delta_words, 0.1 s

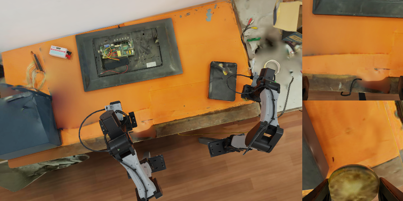R 508 1330 179, -2 100 -2, 96 2 -27, 53. L -141 1104 54, -14 88 45, 97 2 25, 98. Camera 1408, 0 99 11, 100 0 0

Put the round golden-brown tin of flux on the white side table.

R right 80 up 3 tipaway 1 cw 14 tipright 1 close 41 L right 0
